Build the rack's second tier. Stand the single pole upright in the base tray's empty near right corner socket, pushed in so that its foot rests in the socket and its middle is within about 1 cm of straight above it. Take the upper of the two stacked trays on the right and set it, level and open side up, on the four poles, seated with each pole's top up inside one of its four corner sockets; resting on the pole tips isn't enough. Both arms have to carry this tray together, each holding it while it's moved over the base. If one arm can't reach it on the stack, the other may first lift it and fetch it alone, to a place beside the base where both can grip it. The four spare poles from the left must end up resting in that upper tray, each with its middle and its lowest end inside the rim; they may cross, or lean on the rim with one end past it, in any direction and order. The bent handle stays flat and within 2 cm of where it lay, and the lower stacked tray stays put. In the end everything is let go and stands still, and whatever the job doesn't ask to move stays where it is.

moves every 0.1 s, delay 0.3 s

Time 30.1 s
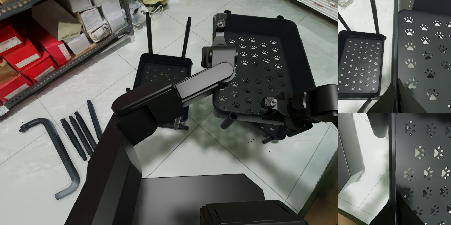C565 R580624304471594520514483598003e654594248 L547622365518572567598486489003e476601302

L502502498
L502502498
L502501498
L502501498
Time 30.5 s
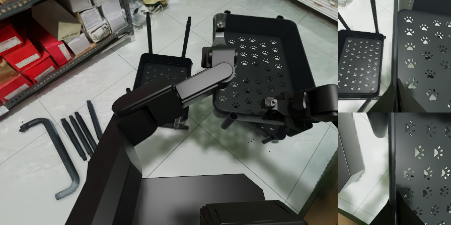C565 R580624304472594520514483598003e654595249 L547622365518572567598486489003e475601302

L502501498
L502500499
R490499506 L491499504
R480498511 L481497510
R463496520e482507541 L462494520501499501498
R452495526501499503498e477502551 L451492525
R451493529502498502498 L448488527
R451493530502499501498 L447488528
R449495530e466496551 L446490528
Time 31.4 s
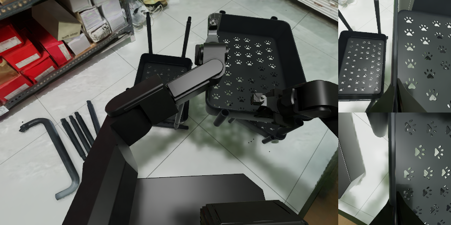C565 R572624307472594519515485598003e649596257 L539622369518573566598486488003e469602301

R450495529 L447491528
R450496529 L447493528
R449498529 L446495528
R449498530e459485541 L445495529
